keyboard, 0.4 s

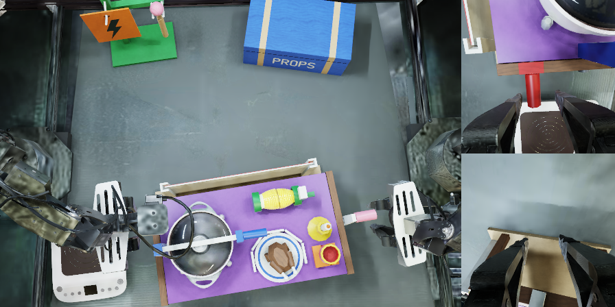R 282 868 55, -24 95 22, 16 26 -95, 34. L -192 820 35, 25 97 3, 14 0 -99, 38. Camera 949, -1 98 21, 100 1 0

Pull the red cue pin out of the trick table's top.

L> d1 f5 w1
